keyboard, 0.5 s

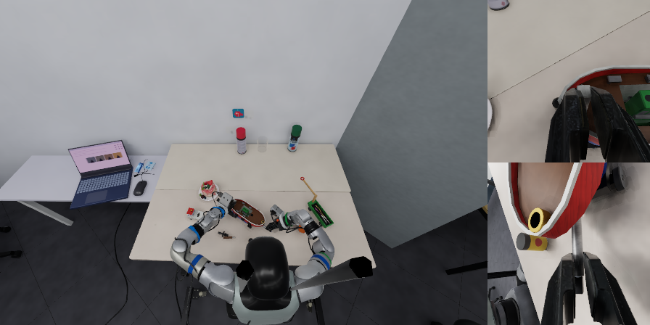R 93 957 341, -78 63 -5, 46 62 63, 9. L -78 892 455, 50 50 71, 81 1 -58, 11. Camera 1008, -2 78 63, 100 3 0

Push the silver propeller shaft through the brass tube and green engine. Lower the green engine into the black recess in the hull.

R> a5 w4 x9 L> x11
